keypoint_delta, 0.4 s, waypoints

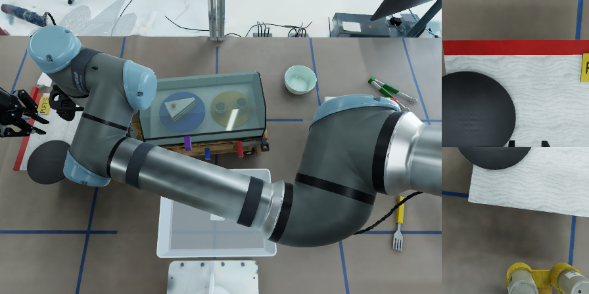R -268 616 290, 0 100 0, -11 0 99, 54. L -516 627 299, 21 98 0, 2 0 100, 31. Camera 811, 0 94 35, 100 0 0

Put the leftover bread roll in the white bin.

R565359535502500495501499504 L500500500500500496500500505
